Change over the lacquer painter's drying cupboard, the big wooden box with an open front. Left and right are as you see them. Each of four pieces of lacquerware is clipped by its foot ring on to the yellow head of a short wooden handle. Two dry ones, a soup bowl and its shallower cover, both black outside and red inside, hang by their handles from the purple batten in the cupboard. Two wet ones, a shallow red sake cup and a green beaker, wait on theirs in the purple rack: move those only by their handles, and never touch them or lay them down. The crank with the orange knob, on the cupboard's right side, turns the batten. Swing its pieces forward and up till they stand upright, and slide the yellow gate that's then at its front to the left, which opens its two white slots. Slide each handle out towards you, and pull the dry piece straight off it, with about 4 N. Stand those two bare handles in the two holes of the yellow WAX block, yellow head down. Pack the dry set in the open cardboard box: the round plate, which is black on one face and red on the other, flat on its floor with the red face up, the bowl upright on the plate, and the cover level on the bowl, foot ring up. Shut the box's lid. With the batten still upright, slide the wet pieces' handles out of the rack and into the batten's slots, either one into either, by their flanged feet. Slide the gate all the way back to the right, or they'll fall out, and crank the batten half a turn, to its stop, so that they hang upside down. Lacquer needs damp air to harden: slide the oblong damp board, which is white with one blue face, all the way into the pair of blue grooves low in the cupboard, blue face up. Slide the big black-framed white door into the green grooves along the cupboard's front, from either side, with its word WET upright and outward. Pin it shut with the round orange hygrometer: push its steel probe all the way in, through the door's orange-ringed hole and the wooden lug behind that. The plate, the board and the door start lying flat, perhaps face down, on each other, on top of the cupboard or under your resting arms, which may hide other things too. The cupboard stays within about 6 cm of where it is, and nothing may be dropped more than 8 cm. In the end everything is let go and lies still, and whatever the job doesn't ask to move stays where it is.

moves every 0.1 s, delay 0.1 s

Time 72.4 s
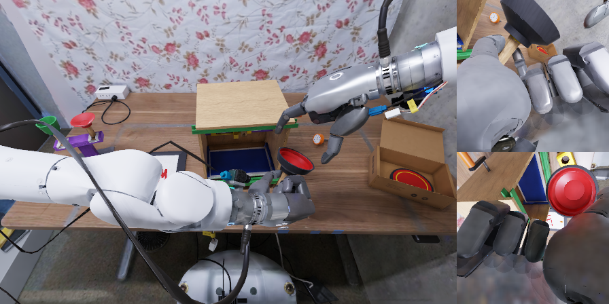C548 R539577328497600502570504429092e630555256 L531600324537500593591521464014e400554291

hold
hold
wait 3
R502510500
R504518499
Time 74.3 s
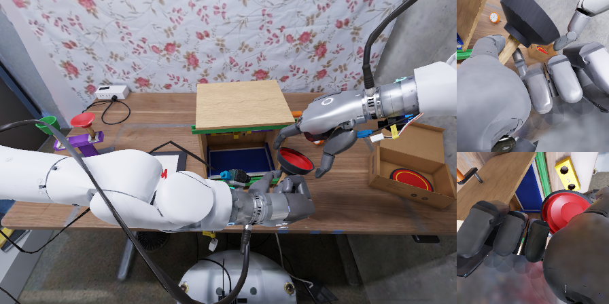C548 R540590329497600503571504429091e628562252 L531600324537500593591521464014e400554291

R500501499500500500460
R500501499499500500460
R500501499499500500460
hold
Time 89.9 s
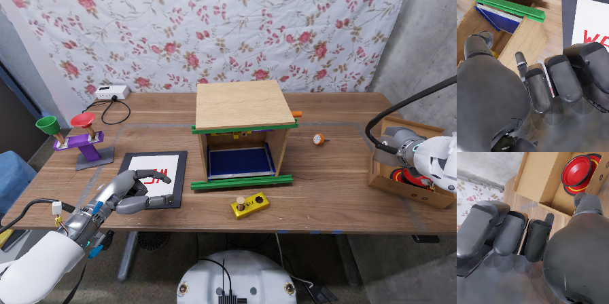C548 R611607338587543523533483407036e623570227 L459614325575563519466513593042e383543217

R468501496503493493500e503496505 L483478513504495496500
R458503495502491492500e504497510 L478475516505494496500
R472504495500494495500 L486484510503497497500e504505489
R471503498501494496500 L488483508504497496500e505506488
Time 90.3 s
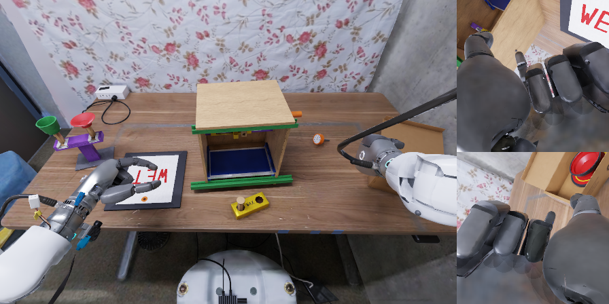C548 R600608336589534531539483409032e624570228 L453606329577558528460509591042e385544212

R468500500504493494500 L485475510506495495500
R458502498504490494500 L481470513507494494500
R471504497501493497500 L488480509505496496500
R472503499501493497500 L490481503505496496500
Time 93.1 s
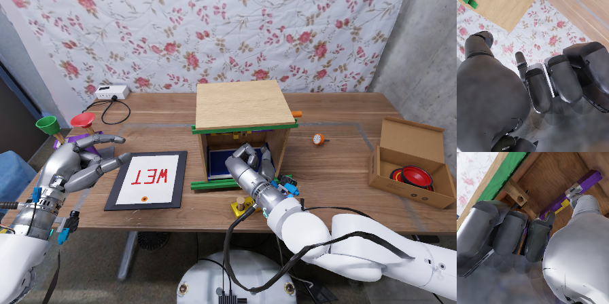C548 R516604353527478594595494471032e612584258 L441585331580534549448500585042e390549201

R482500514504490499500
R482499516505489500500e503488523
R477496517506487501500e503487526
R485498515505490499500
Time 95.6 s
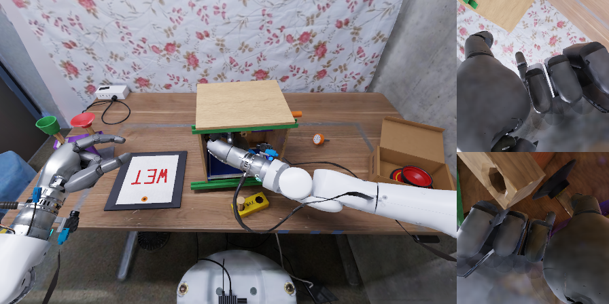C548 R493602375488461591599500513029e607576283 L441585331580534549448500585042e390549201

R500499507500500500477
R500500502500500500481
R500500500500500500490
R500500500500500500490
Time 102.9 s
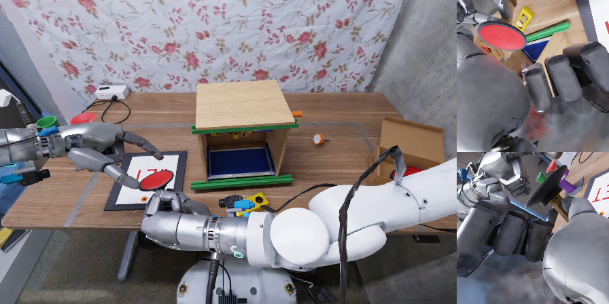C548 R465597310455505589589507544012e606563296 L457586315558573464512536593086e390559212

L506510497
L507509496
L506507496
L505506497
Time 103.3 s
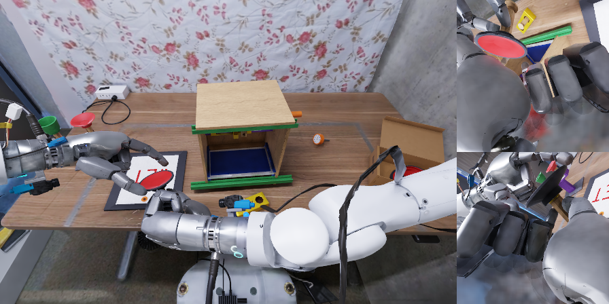C548 R465597310455505589589507544012e606563296 L459589314559572464512536592086e391561210

L505506497
L504504498
L504504498500500500493
L504505498500500500493
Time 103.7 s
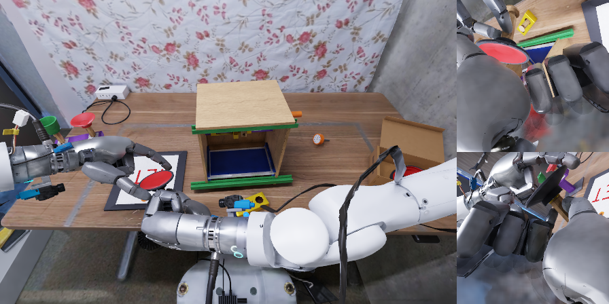C548 R465597310455505589589507544012e606563296 L461591313559572464512536592085e391561209

L503504498500500500460
L501501500500500500460
L500500501501500500460
L500500501501500500460
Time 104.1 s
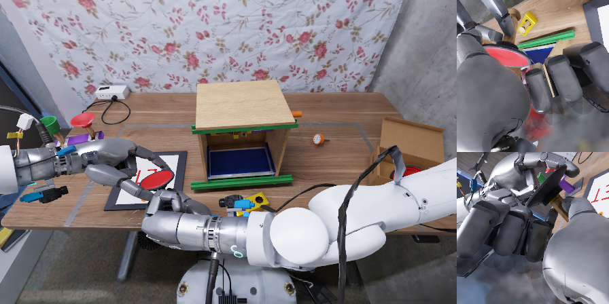C548 R465597310456505590590506544012e606563296 L461592312559572464513536592069e392561208

L500501500500499500460
L499501500
L499501501
L500501501
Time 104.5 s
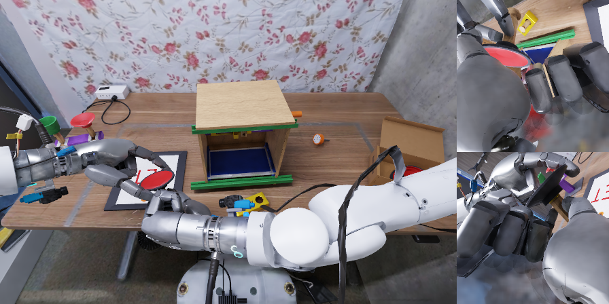C548 R465597310456505589590506544012e606563296 L461592312560572464512536593069e392561208

hold
R500500499500500501514
R500500499500500501512
R499501501500500500509
R500504503
R500504504500500499480
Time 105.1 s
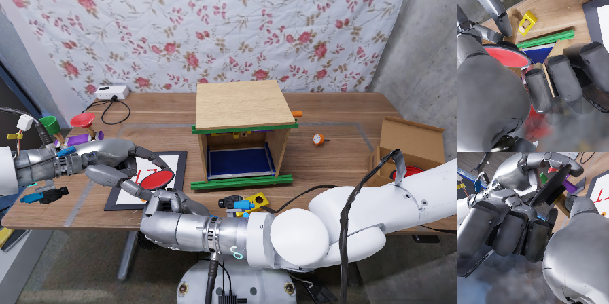C548 R464596310455504589589508544018e606564295 L461592312560572464512536593069e392561208

R501503503500500499480
R501501502500500500492
R501501501500500500492
R501501501500500500492
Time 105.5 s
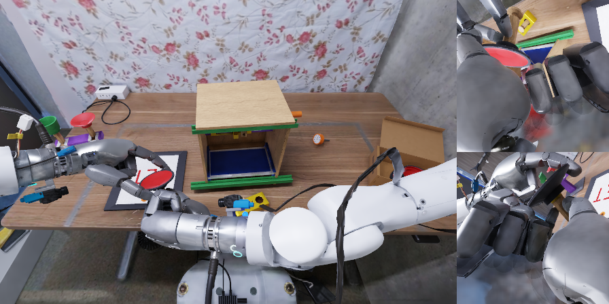C548 R464597310455505589589507545012e606564296 L461593313559572465511536593069e392561208

hold
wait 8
R500501501500500499514
R500501501500500499514
R499503503500500500510
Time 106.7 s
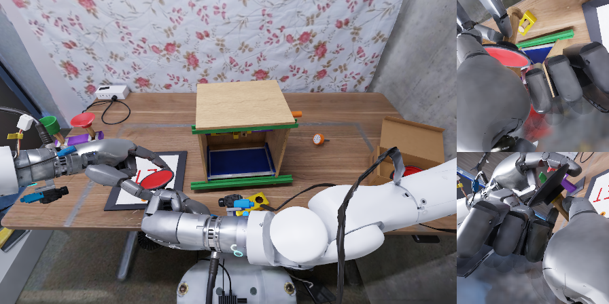C548 R464597310455505589589507545015e606563296 L461592313559572464512536593069e392561208

R498503503
R498503502
R499501499
R499500498500500500479
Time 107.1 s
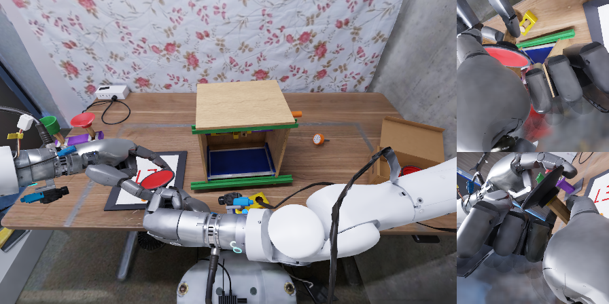C548 R464598312455505589589507544019e606563296 L462592312559572464512536593069e392561208

R499500498500500500479
R499500498500500500489
R499500498500500500489
R499499498500500500489
R499499498
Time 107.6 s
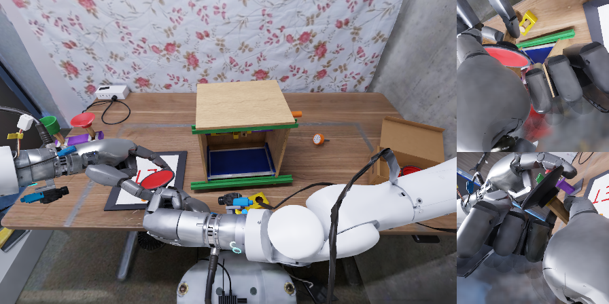C548 R464598312455504589589507544015e605564296 L462592312559572464512536593069e392561208

R499500498
R499500498
R499499498
R499499498
R499500498
R499499498
R499499498
R499500498
R499499498
R499499498
R499499498
R499502497
R500504496
R501507495
R501509494
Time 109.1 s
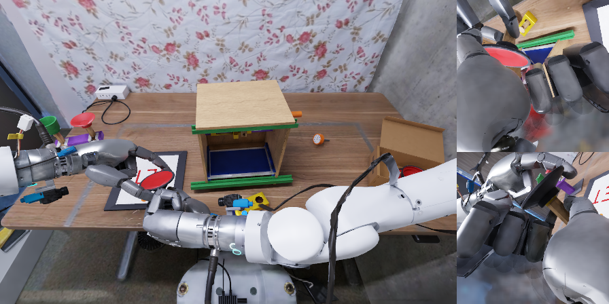C548 R464599312456503590589507544015e605564295 L461593312559572464512536592069e392561208

R502513493
R503515492
R503511495
R502509496
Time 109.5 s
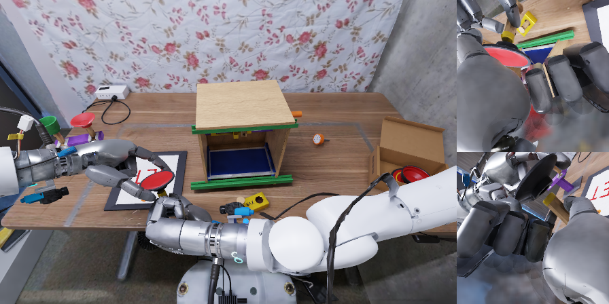C548 R465603310455504589589507544015e606566294 L461593312559572464512536592069e392561208

R502508496
R502509496
R502509496
R502509496
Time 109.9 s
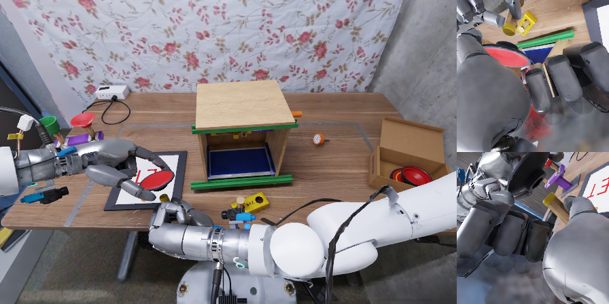C548 R465605309455504589589507544015e606567293 L461593312559572464512536592069e392561208

R501507497
R501505498
hold
hold
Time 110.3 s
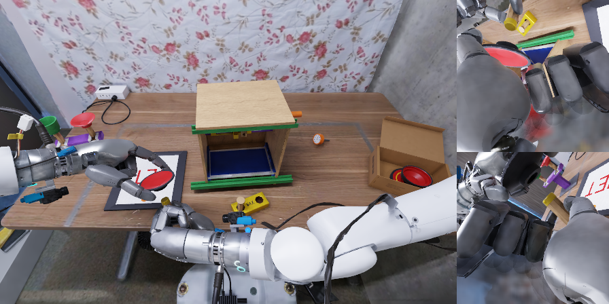C548 R466607308455504589589507544015e606568292 L461593312559572464512536593069e392561208

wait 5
R502501500496502502490
R504503500491504504490
R506504502487506506490
R507504503486507507490
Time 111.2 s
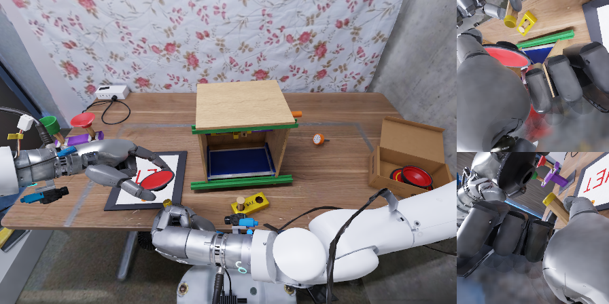C548 R467608307458511590590514540015e608568290 L461593312559572464512536593069e392561208

R508503504485507507490
R508503504484508507490
R508501505485508508490
R508501505485508508490
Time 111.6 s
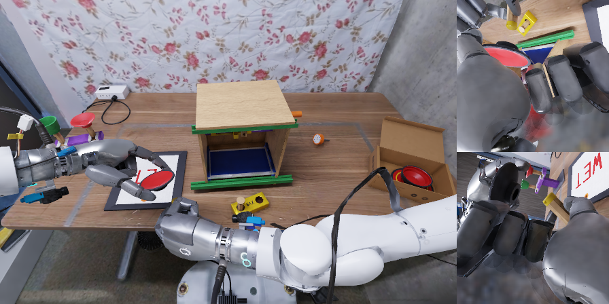C548 R470610308465526590592529528015e610569286 L461593312559572464512536593069e392561208

R509501506485508507490
R509499507485508508490
R509497507485508508490
R508497507485508508490
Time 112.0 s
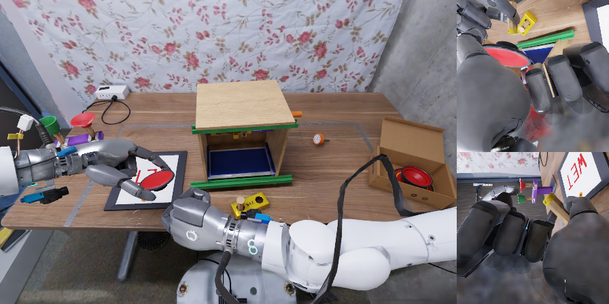C548 R474611311472544585589544506015e613570282 L461593312559572464512536593069e392561208

R508496507485508509490e506502488
R509496507485509509490e506502488
R510496508486509509490
R509496509486508509490
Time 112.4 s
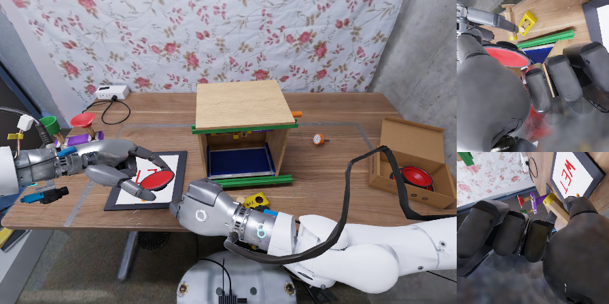C548 R478610314476560576583554484015e615570278 L461593312559572464512536593069e392561208

R510497509486508508490
R510495510486509508490
R509495509486509509490
R510496510486509510490
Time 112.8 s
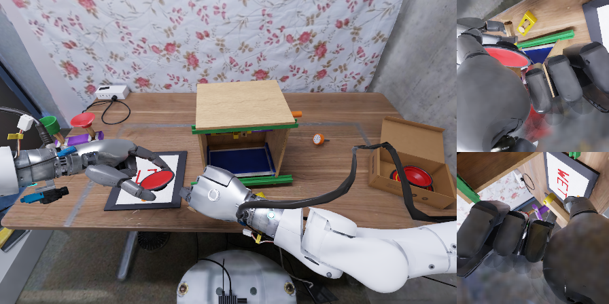C548 R482610317477573565573557462015e618569275 L461593312559572464512536593069e392561208

R511497510486508509490
R511497510487508509490
R511497510487509510490
R511499510487509510490
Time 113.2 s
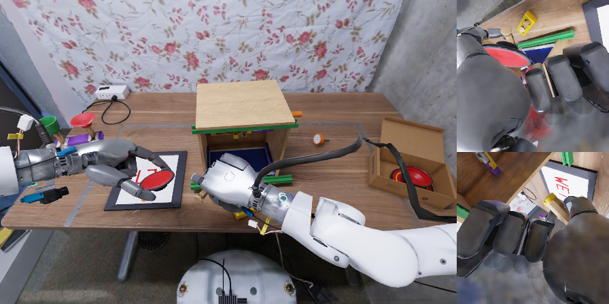C548 R487610321474582551559555442015e620567273 L461593312559572464512536593069e392561208

R512500510487509509490
R512500510487509509490
R512501510487508510490
R513502510487508511490
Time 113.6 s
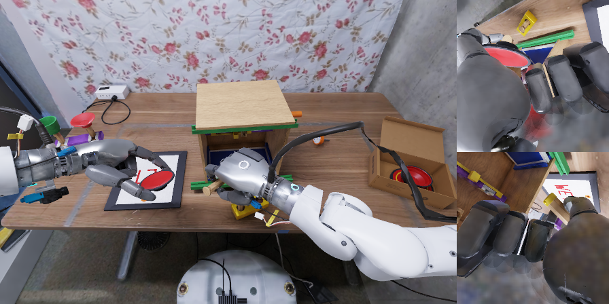C548 R491611325470587539545549426015e622566271 L461593312559572464512536593069e392561208

R514503510488509510490
R514505510488509510490
R514507509488508511490
R515509509488507511490
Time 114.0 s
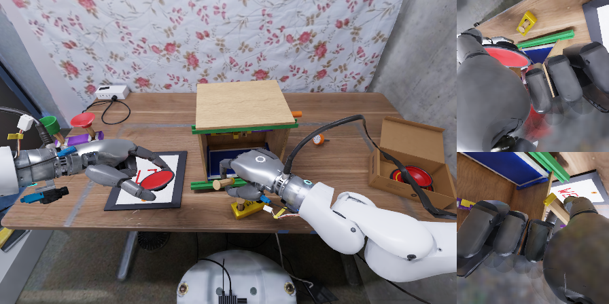C548 R498614329459588524526537411015e625562268 L461593312559572464512536593069e392561208

R516512508488507511490
R516513509488508511490e505496489
R517516508488507511490
R518518507488507512490
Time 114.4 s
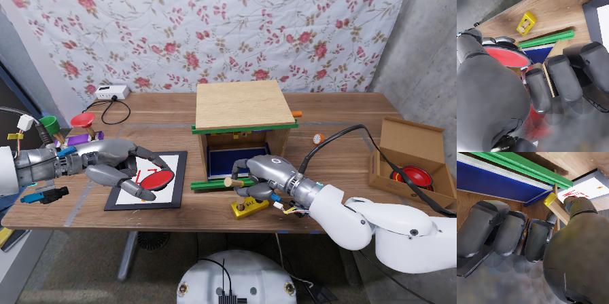C548 R504620331447584512511522403015e627559265 L461593312559572464512536593069e392561208

R520521507488507512490
R519521506489506512490
R513514505494503507490
R511512504495502506490
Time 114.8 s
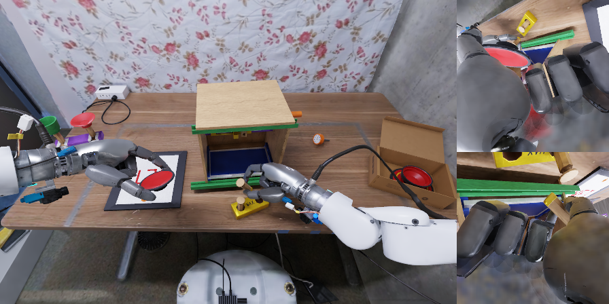C548 R511627334435575505500506400015e628558262 L461593312559572464512536593069e392561208

R508510502494502508490
R510512503495503506490
R508509502496502505490
R503505501497501504490
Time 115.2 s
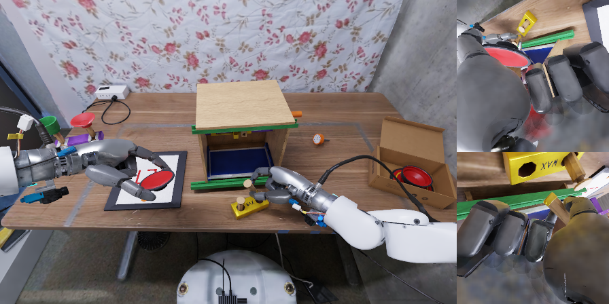C548 R515632335428570502496499400015e628559261 L461593312559572464512536593069e392561208

R503505501497501503490
R502504500497500504490
R503505500497500504490
R504505501497501504490
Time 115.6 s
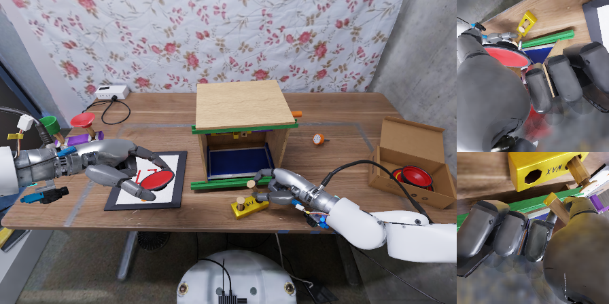C548 R517634335425566500495495400015e628559261 L461593312559572464512536593069e392561208

R503504501497501504490
R501502500
hold
R497499499
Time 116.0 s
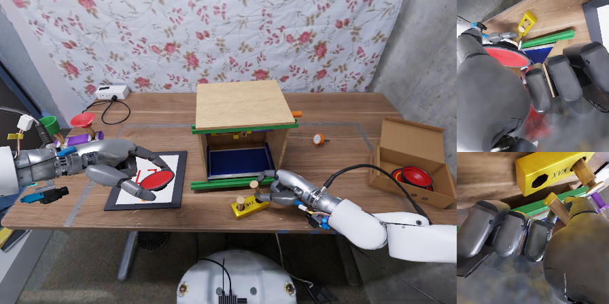C548 R519635336423564499494492401015e628560261 L461593312559572464512536593069e392561208

R497499499
R498499499
R498499499
R498499499
R498499499
R498499499
R498499499
R498499499
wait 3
R502506499
R505512498501499500490
R507515499
R506510500
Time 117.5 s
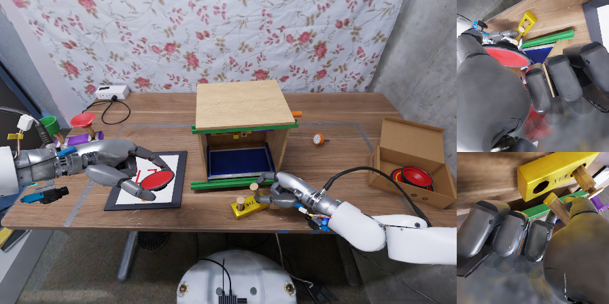C548 R519638335422563498496492400015e627561261 L461593312559572464512536593069e392561208

R503506501
R501505501
R499505501
R498504500
